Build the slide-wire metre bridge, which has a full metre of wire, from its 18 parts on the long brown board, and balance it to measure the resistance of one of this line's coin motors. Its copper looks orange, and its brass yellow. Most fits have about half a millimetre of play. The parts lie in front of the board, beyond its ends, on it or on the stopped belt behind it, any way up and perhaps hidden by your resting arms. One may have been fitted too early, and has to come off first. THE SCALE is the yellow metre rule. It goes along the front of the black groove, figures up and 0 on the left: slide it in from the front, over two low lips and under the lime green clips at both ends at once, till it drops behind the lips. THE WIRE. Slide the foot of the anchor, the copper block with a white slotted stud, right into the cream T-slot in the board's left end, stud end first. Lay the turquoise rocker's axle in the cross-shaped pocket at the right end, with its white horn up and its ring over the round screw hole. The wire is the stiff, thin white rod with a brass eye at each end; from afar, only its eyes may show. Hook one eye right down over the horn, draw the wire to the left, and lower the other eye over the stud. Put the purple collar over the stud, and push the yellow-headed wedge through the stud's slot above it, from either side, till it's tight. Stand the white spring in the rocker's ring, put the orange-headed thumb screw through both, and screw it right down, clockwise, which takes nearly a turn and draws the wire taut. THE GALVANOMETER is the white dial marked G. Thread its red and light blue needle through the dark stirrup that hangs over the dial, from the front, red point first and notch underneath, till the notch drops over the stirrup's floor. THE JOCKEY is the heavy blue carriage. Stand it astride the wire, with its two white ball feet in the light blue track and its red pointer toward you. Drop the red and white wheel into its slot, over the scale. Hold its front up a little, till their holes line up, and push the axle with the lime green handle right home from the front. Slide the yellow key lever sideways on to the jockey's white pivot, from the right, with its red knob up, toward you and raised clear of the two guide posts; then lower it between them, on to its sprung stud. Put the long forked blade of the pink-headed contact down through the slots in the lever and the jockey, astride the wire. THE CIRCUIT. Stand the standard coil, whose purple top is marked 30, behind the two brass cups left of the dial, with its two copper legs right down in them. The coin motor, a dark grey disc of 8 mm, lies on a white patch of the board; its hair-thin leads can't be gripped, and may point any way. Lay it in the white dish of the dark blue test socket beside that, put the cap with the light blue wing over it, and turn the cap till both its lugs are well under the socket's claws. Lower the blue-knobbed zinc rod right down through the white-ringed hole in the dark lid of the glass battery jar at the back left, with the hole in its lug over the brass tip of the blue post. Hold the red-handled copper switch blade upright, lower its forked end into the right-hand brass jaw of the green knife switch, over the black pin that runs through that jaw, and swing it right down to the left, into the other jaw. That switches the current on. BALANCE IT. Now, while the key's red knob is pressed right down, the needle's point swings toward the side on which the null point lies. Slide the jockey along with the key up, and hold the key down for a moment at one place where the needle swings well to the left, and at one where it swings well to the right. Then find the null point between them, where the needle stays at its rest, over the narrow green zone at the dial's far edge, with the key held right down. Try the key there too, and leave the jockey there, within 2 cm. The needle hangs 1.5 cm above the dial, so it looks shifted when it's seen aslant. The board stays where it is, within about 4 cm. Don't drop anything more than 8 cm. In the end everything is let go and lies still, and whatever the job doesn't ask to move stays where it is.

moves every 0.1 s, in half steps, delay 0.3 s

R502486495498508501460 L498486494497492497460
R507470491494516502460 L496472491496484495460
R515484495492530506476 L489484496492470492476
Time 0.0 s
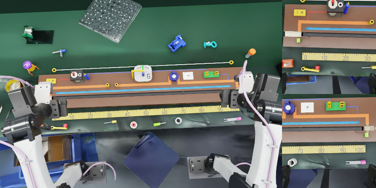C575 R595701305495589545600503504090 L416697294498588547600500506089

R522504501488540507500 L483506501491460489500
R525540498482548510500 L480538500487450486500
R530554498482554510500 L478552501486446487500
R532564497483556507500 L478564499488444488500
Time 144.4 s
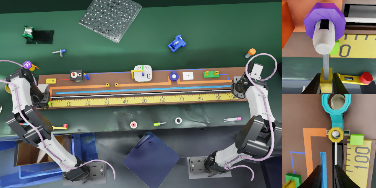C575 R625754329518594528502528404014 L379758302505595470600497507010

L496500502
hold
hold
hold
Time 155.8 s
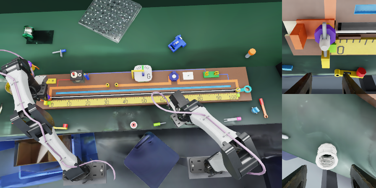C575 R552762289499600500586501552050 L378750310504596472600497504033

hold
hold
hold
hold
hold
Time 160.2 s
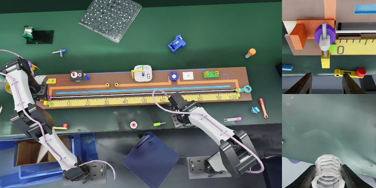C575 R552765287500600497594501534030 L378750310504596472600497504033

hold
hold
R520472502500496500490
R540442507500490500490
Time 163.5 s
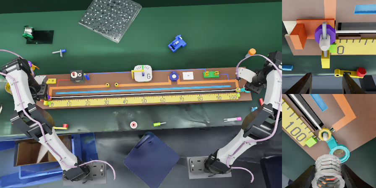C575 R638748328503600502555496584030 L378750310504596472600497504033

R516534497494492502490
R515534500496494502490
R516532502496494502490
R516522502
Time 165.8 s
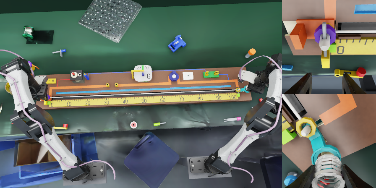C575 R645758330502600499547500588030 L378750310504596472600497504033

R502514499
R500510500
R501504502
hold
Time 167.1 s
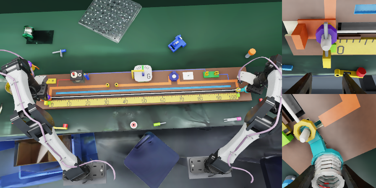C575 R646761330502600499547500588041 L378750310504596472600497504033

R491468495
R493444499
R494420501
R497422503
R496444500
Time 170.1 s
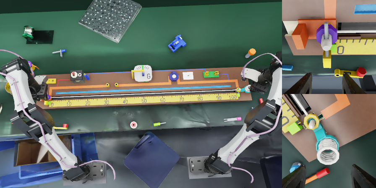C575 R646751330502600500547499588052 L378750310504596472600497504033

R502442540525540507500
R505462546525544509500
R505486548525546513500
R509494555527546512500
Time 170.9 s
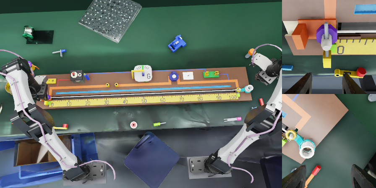C575 R648734340505598519570483569052 L378750310504596472600497504033

R518508573537544519500
R520512572536544522500
R521514574536542524500
R523510577538542523500
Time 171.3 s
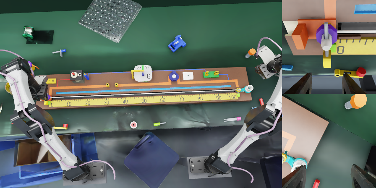C575 R649732349505594534586478547052 L378750310504596472600497504033

R523520579539540525500
R521526580538538527500
R522532582539536529500
R526538585541536528500
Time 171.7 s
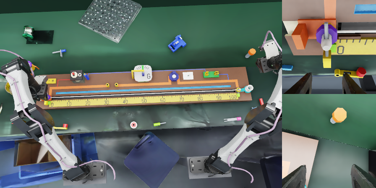C575 R651732357506588548595481525052 L378750310504596472600497504033

R521562580535530526500
R517574571530524524500
R516572563526518519500
R513562555523512514500
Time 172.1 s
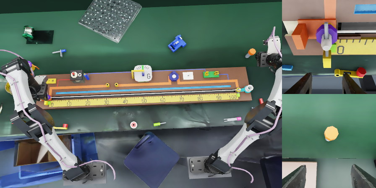C575 R653734366505580560599490504052 L378750310504596472600497504033

R509550546519508509500
R508542538515504504500
R506542530512502502500
R506544524507500501500
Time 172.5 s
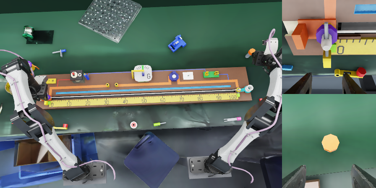C575 R655743372505575567600499494052 L378750310504596472600497504033

R502546521505500502500
R504548520
R503548518
R503548516
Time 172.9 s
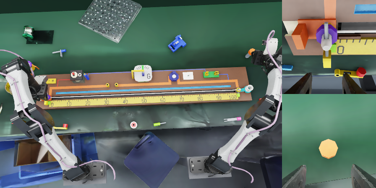C575 R656746375506572569600500491052 L378750310504596472600497504033

R500542515
R499536513
R499532513
R499532513
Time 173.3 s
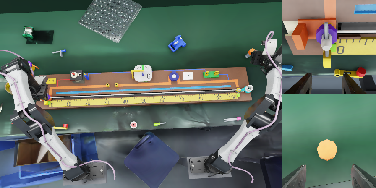C575 R656748375506572570600501491052 L378750310504596472600497504033

R498532512
R498532512
R498530510
R498520505
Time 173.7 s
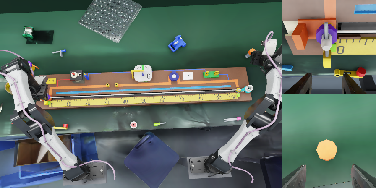C575 R656749376506571570600501491052 L378750310504596472600497504033

R498504505
R498494505
R500492504
R499494503
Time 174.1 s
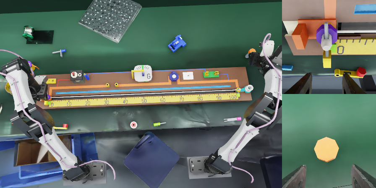C575 R656754376505571570600502491052 L378750310504596472600497504033

R498494501
R498494501
R498494501
R500494500
R502494499
R502496499
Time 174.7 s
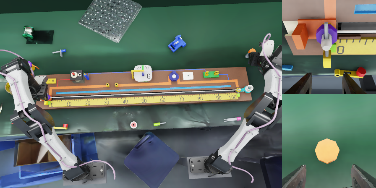C575 R656754377505571570600502492052 L378750310504596472600497504033

R501496502500510500500
R502496504500522500500
R501496506500532500500
R500498504502538499500
R503490503503542497500
R510478502505544496500
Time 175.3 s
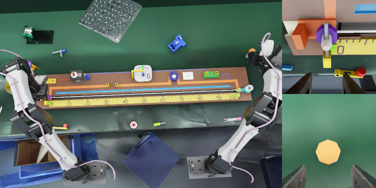C575 R655754377507571570599503487052 L378750310504596472600497504033

R515464504506546493500
R518456505508546492500
R516456502508534492500
R517456499508524492500
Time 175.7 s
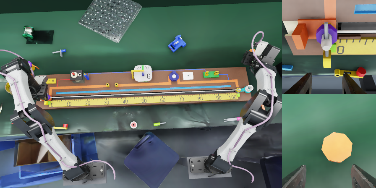C575 R652759378516574565596504471052 L378750310504596472600497504033

R525468509508516492500
R532480519508512492500
R537492530508508492500
R540514537506508493500
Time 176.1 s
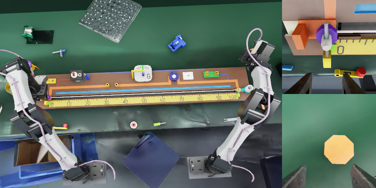C575 R651759379524574563592504460052 L378750310504596472600497504033

R532532519498506496500
R525534502497506497500
R518518492497506497500
R517502495498506496500
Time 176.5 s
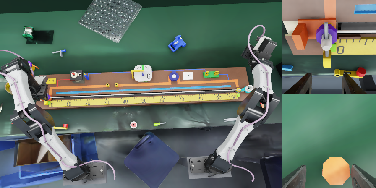C575 R655757385528570566591504458052 L378750310504596472600497504033

R517500495498506496500
R517500495498506496500
R514500496
R510500498
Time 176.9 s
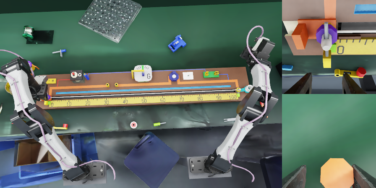C575 R655760385527571565591504458052 L378750310504596472600497504033

R508500499
R504502500
R504506498
R501508497
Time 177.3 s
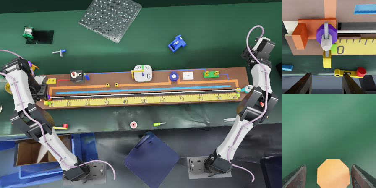C575 R656759385529570565590502456052 L378750310504596472600497504033

R500508496
R501506497
hold
hold
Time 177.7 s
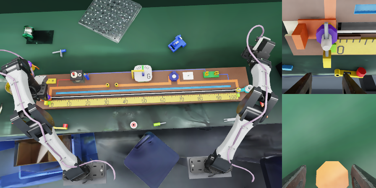C575 R656759385530570564590502456052 L378750310504596472600497504033

hold
hold
hold
hold
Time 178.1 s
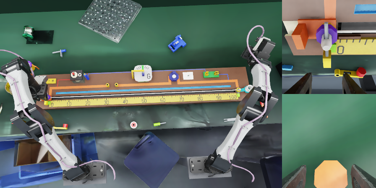C575 R657760385530571564590502456052 L378750310504596472600497504033

R497500499500500500460
R497500499500500500460
R497500499500500500466
R497500499500500500469
R497500499500500500469
R497502499500500500469
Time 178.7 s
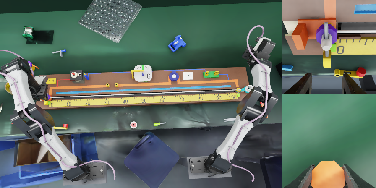C575 R657760385530571564590502456032 L378750310504596472600497504033

R497470499
R497440499
R497442499
R498444501
R501444506506498498490
R501442508507498497490
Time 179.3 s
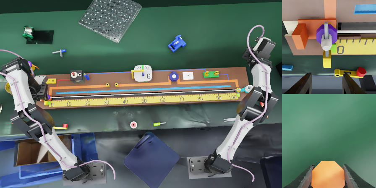C575 R657760384529572563590502456032 L378750310504596472600497504033

R502442510509498496490
R505444511509500496490
R504450509509500496490
R504456509509500496490
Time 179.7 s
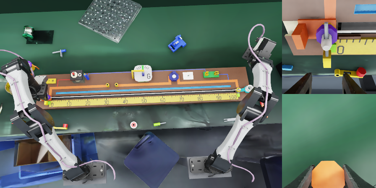C575 R656759383529574561590502455032 L378750310504596472600497504033

R502468506507500497490
R502488504
R501504502
R501512502
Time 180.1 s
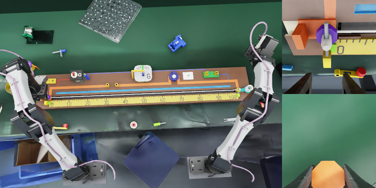C575 R657753384530572563590502456032 L378750310504596472600497504033

R500512500
R500514500
R499514498
R499516498
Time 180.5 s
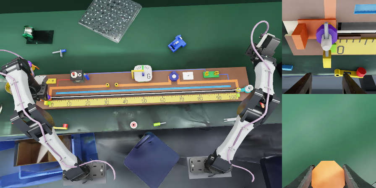C575 R657751385530570564590502456032 L378750310504596472600497504033

R498516496
R498516496
R498516496
R498514496
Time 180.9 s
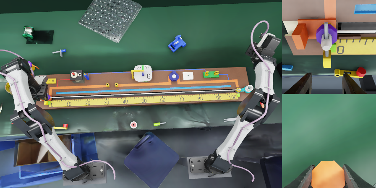C575 R657751385531569565590502456032 L378750310504596472600497504033

R498514496
R499512498
R500508500
R500506500
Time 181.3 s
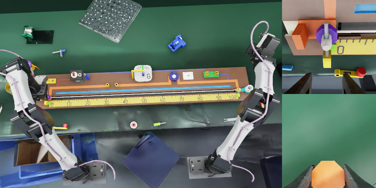C575 R657751385530570565590502456032 L378750310504596472600497504033

R500506500
R491476489498498501490
R483448477498496501490
R465428459498490501490
R449400448502486499490
R442394440507482497490
R443404438509482496490
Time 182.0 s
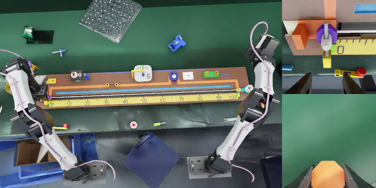C575 R656753383529572563590502456032 L378750310504596472600497504033

R457434455509484496490
R456460458507484495490
R452474453508484494490
R449476448507484497490
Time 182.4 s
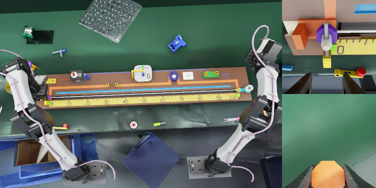C575 R649743371525573563592503460032 L378750310504596472600497504033

R447472453511484495490
R453468468515484494490
R455478471515484494490
R468492486513486494490
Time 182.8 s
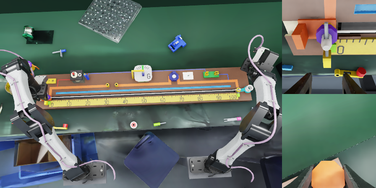C575 R642746361521576562593503464032 L378750310504596472600497504033

R480496500513490494490
R490496511513492494490
R492492512511494495490
R492494512509494496490
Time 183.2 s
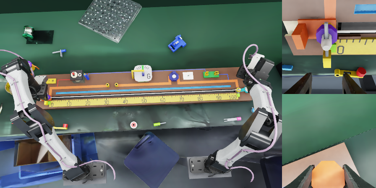C575 R637749354519574564595503468032 L378750310504596472600497504033

R491496508507494497490
R490502507506494498490
R490508507504494498490
R490508507504494498490
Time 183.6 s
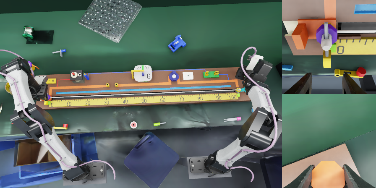C575 R637750355520572567595503469032 L378750310504596472600497504033

R490512507501494497490
R489518505499494498490
R489516505499494498490
R488516503498494501490
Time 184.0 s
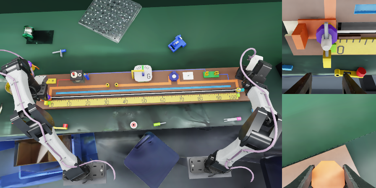C575 R637750355520570568595503469032 L378750310504596472600497504033

R488512503
R488510503
R488510503
R488510503
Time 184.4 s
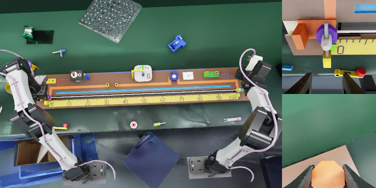C575 R637751355520570568595503469032 L378750310504596472600497504033

R490510502
R492506501
R496502500
hold
hold
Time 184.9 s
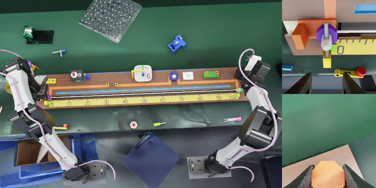C575 R636752356519571568596503471032 L378750310504596472600497504033

hold
R503498501502500499524
R504496500502500499524
R504494498500500500521
R502496495
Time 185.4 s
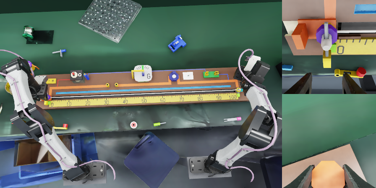C575 R636752356518571568596503472032 L378750310504596472600497504033

R501490487
R498482479
R495462467
R494440457
R498436466
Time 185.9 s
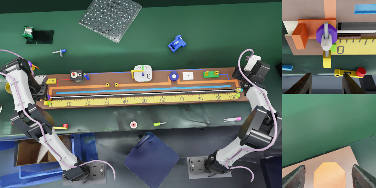C575 R636752356518570569596503472054 L378750310504596472600497504033

R501448478
R500476485
R500494485
R503492486
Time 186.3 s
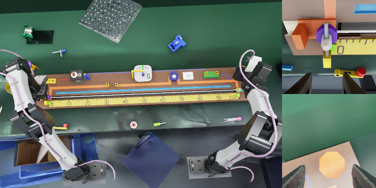C575 R634747353518570570596503473054 L378750310504596472600497504033

R503490488
R502488490
R503486492
R505486496
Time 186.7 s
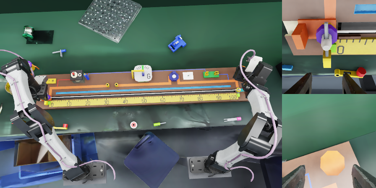C575 R634746352517571569596503473054 L378750310504596472600497504033

R506492498
hold
hold
hold
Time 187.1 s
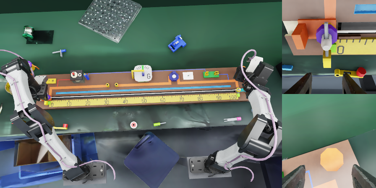C575 R634745351517571569596503473054 L378750310504596472600497504033

hold
R498476496
R499450492496502500500
R498444494486500504500
R500444504478500505500
R500464504468500507500
